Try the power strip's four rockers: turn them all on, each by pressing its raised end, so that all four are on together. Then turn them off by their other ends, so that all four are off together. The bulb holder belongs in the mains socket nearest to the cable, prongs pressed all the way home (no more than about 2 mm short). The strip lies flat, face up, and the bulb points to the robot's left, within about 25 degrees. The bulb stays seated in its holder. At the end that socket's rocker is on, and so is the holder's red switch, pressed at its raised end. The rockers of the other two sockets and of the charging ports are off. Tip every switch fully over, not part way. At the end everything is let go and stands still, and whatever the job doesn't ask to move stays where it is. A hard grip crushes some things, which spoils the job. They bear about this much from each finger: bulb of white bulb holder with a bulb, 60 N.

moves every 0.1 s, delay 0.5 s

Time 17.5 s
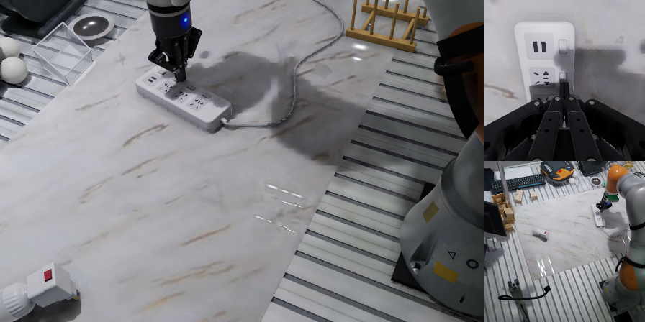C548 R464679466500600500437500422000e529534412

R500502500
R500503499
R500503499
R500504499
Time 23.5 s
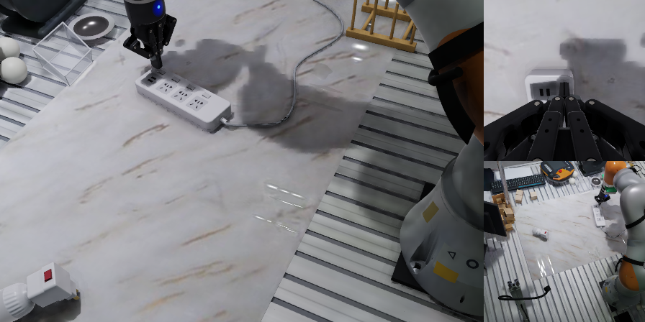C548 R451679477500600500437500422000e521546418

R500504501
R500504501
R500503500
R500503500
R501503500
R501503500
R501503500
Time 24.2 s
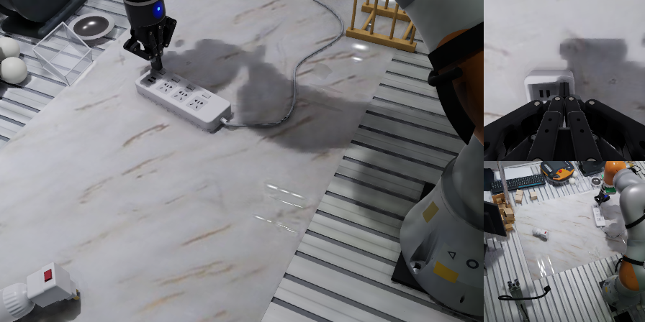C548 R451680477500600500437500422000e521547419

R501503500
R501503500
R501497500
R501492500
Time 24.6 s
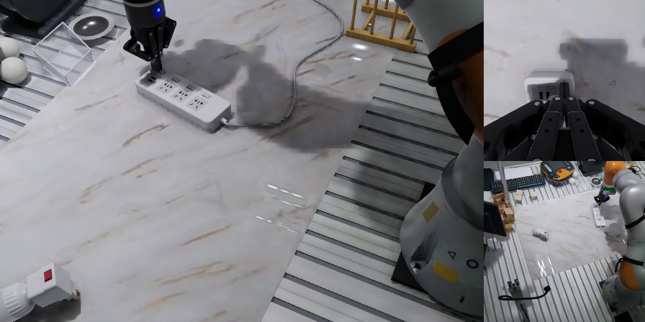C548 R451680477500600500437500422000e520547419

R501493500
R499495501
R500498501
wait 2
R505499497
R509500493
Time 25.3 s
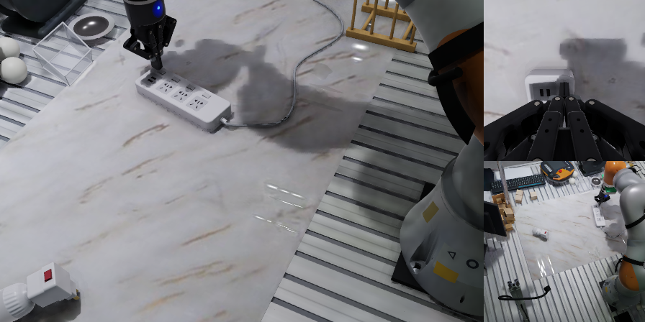C548 R451679477500600500437500422000e521546418

R512501490
R512500490
R513500491
R512500491
R513500491
R508500494
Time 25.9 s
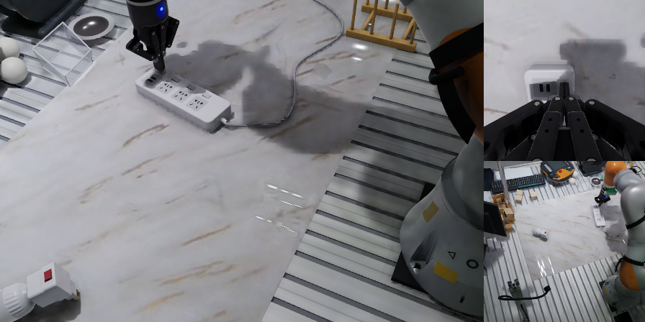C548 R453679475500600500437500422000e522544417

R504501498
R501503500
R501503500
R501504500
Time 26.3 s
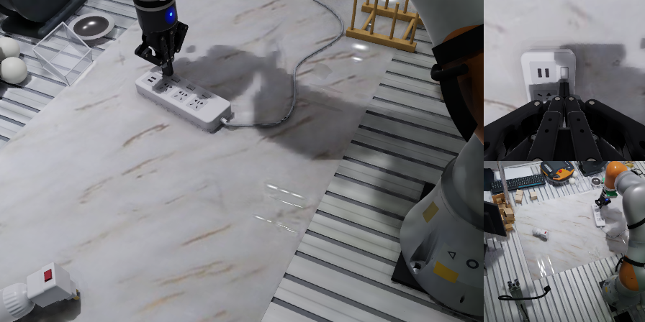C548 R458679471500600500437500422000e524540415

R501504500
R501504500
R501504500
R501504500
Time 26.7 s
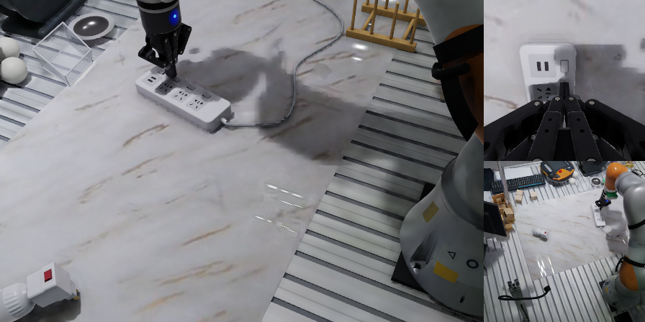C548 R459679470500600500437500422000e525538415

R501504500
R501504500
R502498500
R502491500
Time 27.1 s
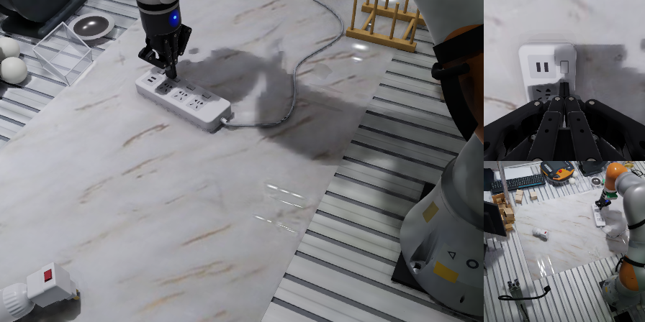C548 R459680470500600500437500422000e525539415

R501489500
R504494497
R509500494
R513503491
R513502491
R512501491
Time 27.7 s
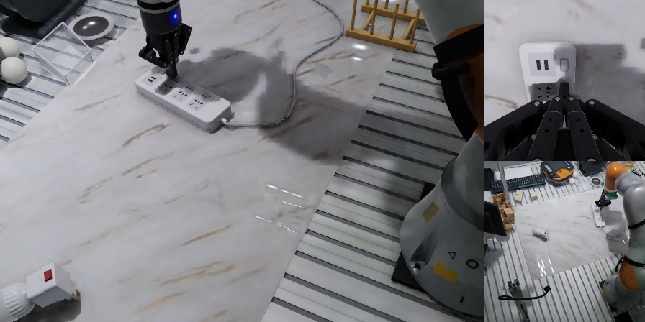C548 R459679470500600500437500422000e526538414

R512501491
R512502491
R508501494
R504501498
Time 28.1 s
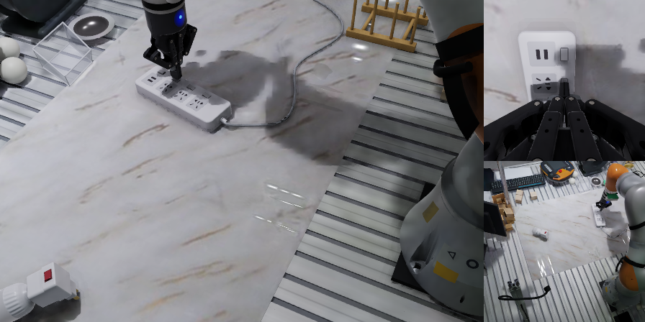C548 R462679467500600500437500422000e528535413

R501503500
R501504500
R501504500
R502504499
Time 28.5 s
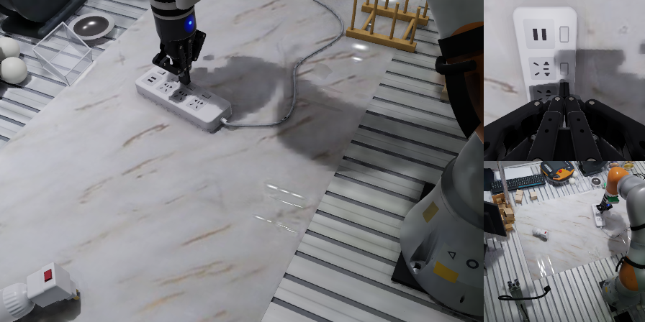C548 R467679464500600500437500422000e530532411

R501504500
R501504500
R501504500
R501504500
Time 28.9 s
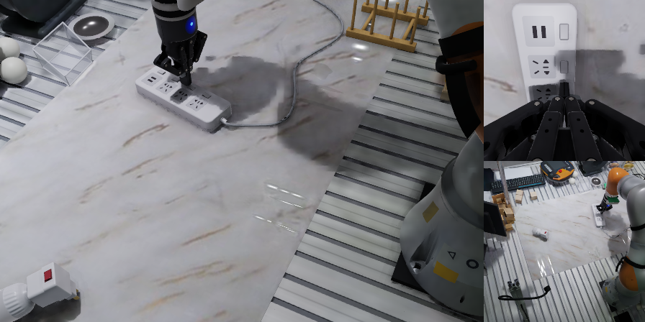C548 R467680464500600500437500422000e530532411

R501504500
R501498499
R502492499
R501490500
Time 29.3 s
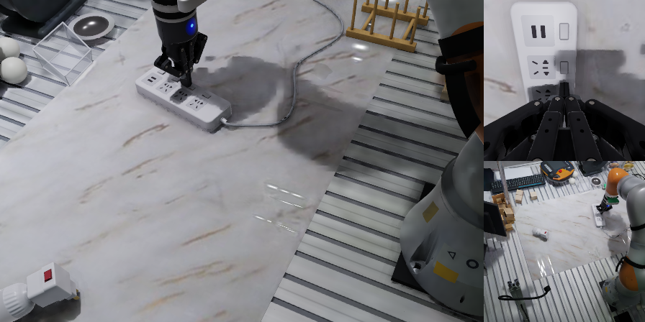C548 R467680464500600500437500422000e530532411

R505494497
R509500493
R512502491
R511502492
R510501493
R509501493
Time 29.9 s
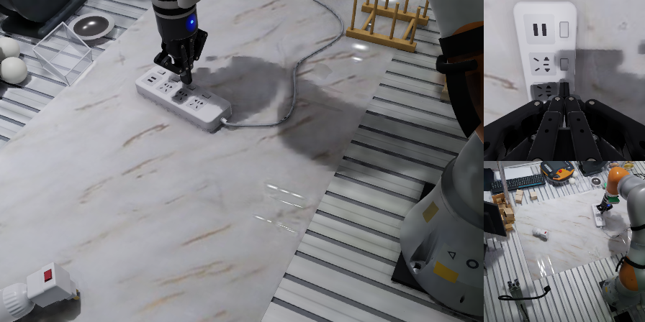C548 R468678463500600500437500422000e531531410

R508501494
R507501495
R507501495
R506501496
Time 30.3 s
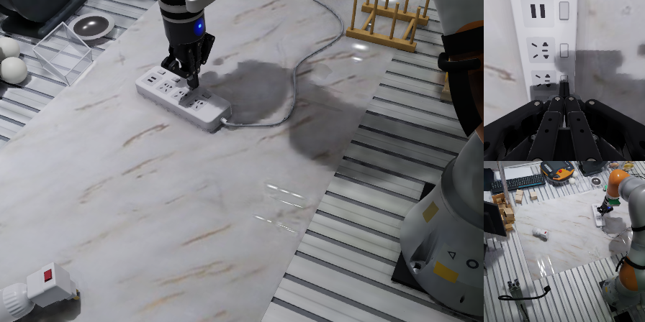C548 R471679460500600500437500422000e533528408

R504502498
R501503499
R501504499
R501504499
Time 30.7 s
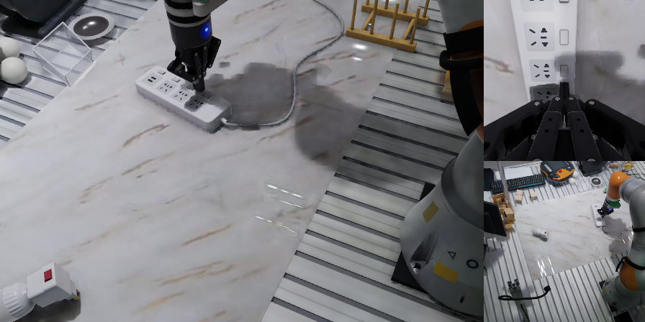C548 R474679458500600500437500422000e534527407

R501504499
R501504499
R501504499
R501504499
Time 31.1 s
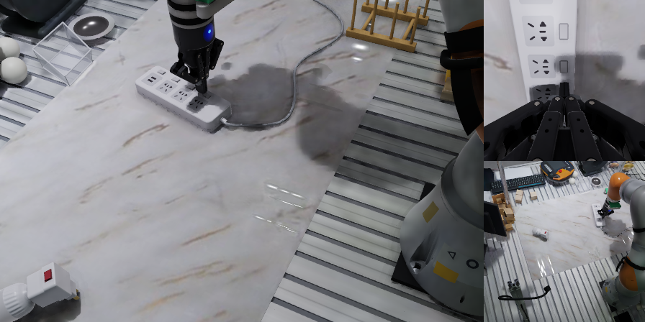C548 R475679457500600500437500422000e535526407

R501504499
R501504499
R501498499
R501492499
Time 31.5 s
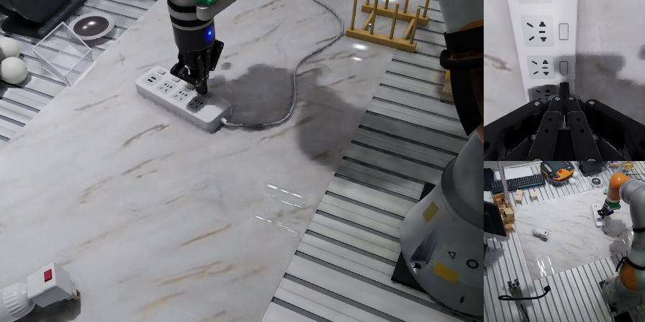C548 R475680457500600500437500422000e535526407

R501490499
R499493501
R499498501
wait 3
R505502496
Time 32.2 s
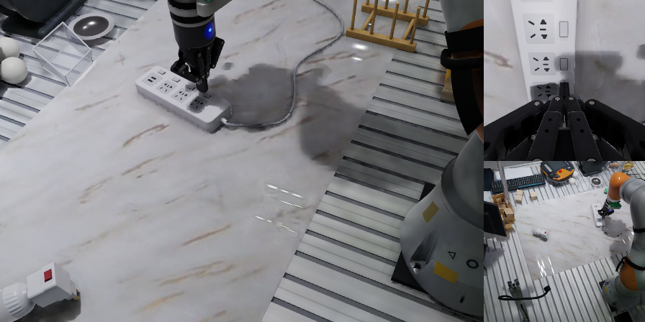C548 R476678457500600500437500422000e535525406

R509503492
R512503490
R512503490
R508502493
R503502497
R500502500
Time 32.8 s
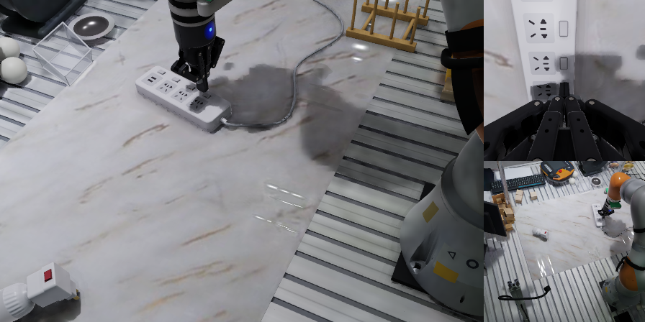C548 R476678456500600500437500422000e536525406

R501503500
R501504499
R501504499
R501504499
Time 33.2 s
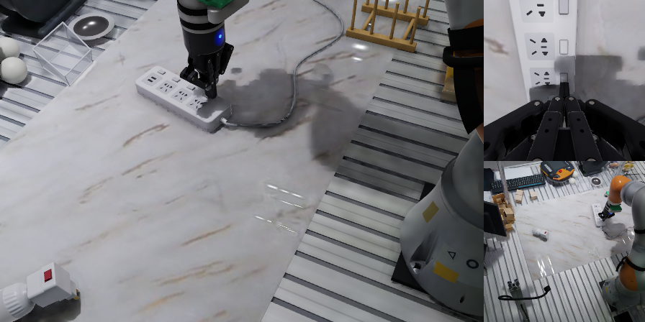C548 R480679453500600500437500422000e538523404

R500504499
R500504499
R501504499
R500504499
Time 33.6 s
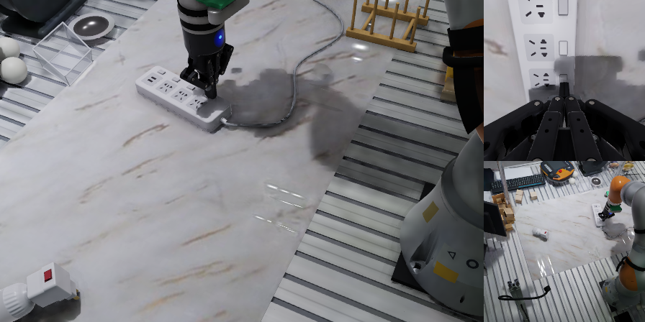C548 R480680453500600500437500422000e538523405

R500498499
R501492499
R501490499
R499487500501500500540
R499486500500500500540
R498484501500500501540
R497484501500501501540
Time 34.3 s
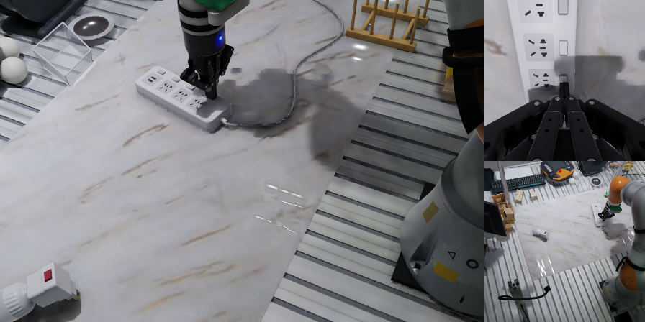C548 R480680453500600500437500422000e538523405

R498484500500500500540
R497484500501500500540
R497486500501500501540
R498492500500500501529
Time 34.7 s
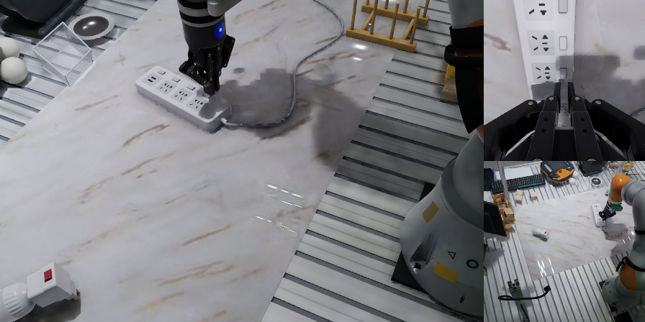C548 R481675453501600500437500422018e539521403

R500497500500500500517
R500500500500500500505
hold
hold
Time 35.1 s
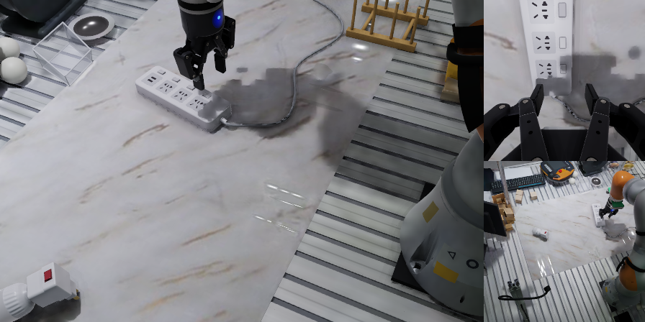C548 R480669453500600500436500423065e541519401

R495500496500498500500e498500499
R483499486500494500500e492502495
R466499470500489500500e484504489
R451499453500484500500e477506483
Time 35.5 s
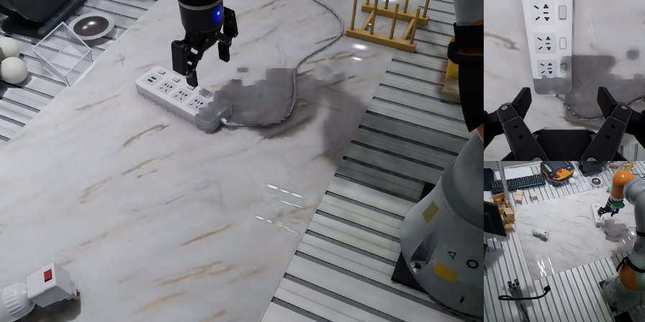C548 R480668453500600500436500423088e542519400

R441499437499479500500e472508476
R436499422499476500500e469509470
R435499410500474500500e469510463
R439499398500472500500e470510458
R446499390500472500500e473510454
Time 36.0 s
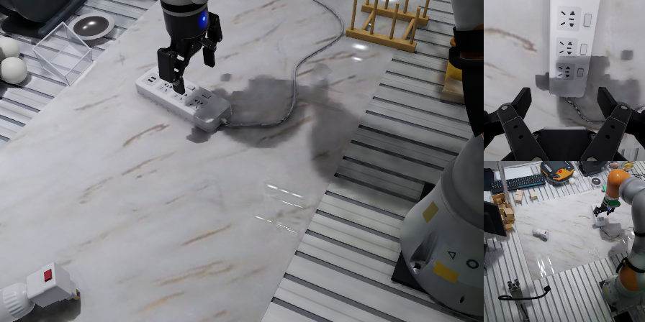C548 R471667446500600500445500417088e538520397

R456499388500473500500e477510452
R467499391500474500500e482510452
R478499400500477500500e487509456
R486500414500481500500e491508462
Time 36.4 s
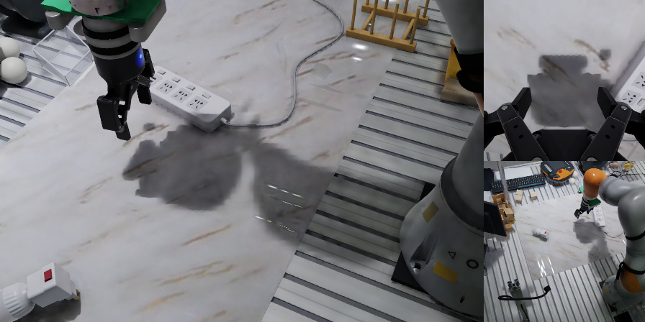C548 R447666415500600500476500403088e527523385

R492501434500486500500e494507470
R497501459500491500500e496505481
R500501483500496499500e498502492
R500500497
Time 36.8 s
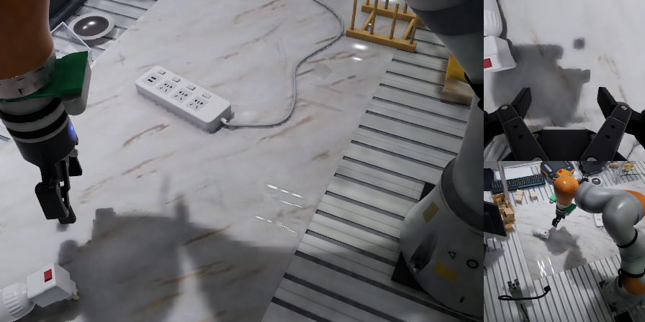C548 R430665373500600500512500401088e519527368

hold
hold
hold
hold
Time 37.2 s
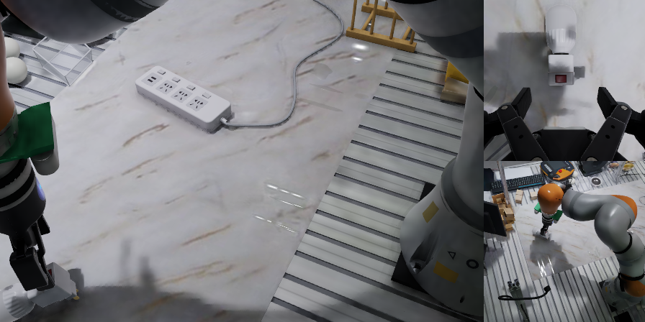C548 R427665351500600499529500404088e517529357

R501507500
R501513500
R502516500
R502517500
R502516499
R502511499
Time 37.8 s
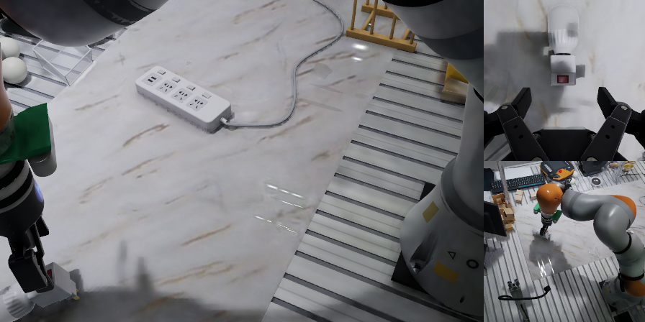C548 R427665350500600499530499405088e516529357

R502510499
R501513499
R502516499
R502517499
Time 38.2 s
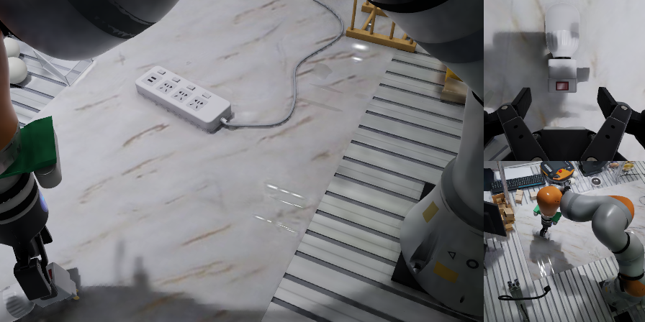C548 R427670350500600499530500405088e514531357

R502513499
R502509499
R501507499
R501505499
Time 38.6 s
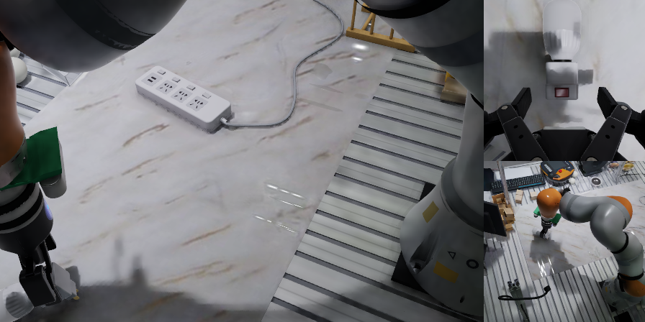C548 R427675350500600500530500404088e513532357

R501504499
R501502499500500500460
R501501499500500500460
R501501499500500500460
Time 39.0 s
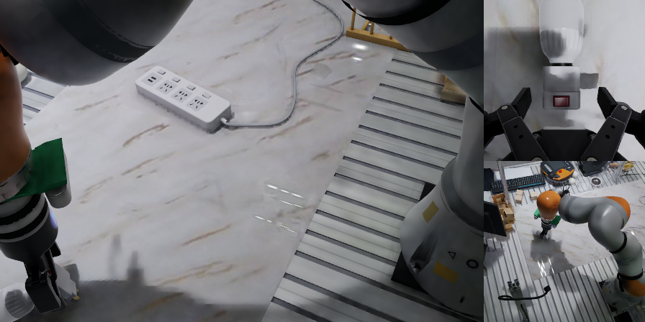C548 R427679350500600500530500404088e511534356

R500501499500500500460
R500500499500500500460
R500500499500500500460
R500500499500500500460
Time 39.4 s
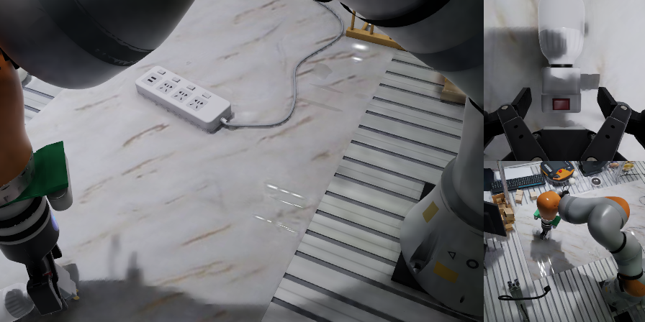C548 R427680350500600500530500404080e511535356

R500500499500500500460
R500500499500500500460
hold
hold
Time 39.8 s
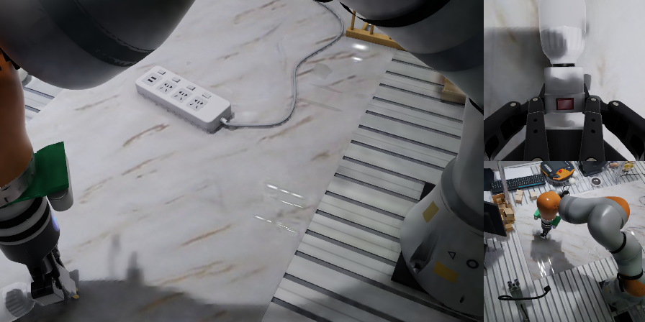C548 R427680350500600500530500404042e511535356

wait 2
R500498500
R500496500
R500490500
R499485500
R498483500
R498483501
R498483501
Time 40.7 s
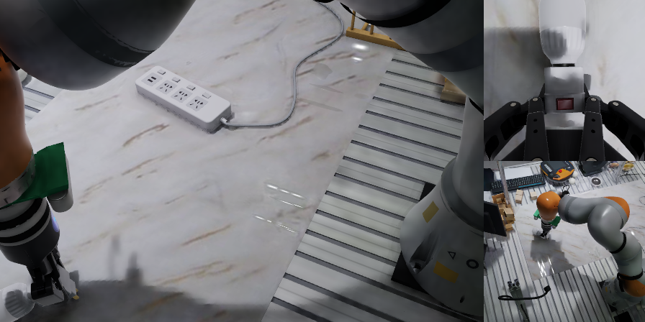C548 R427680350500600500529500404042e511534356

R498483501
R498483501
R498484501
R498490501
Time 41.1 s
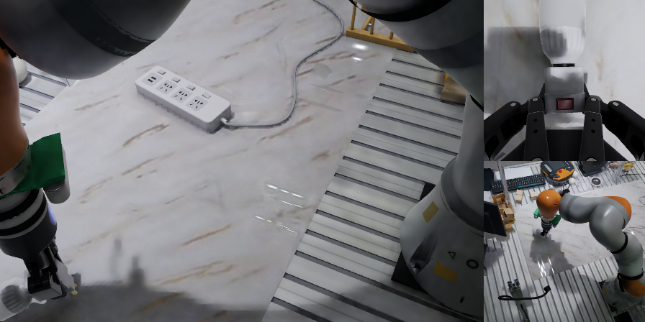C548 R428675350501600500529499404042e512533356

R498496501
R499499501
hold
hold
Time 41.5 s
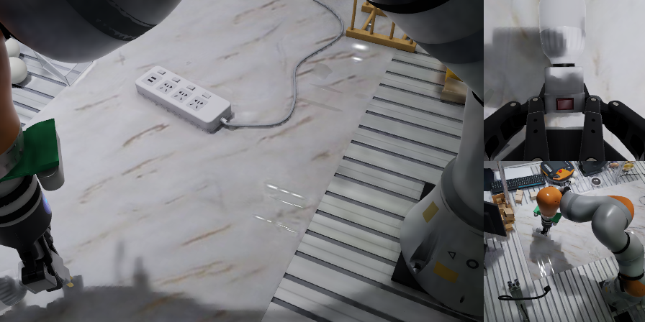C548 R428670350501600500530499404042e514531357

R499499501
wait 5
R500500503e501499501
R501500509499499500490e501499505
R502500519499497500490e501498511
R503501530498497500490e501497517
R505501537497496500490e502497521
R507501544496496500490e503497525
R509501550496495500490e504497529
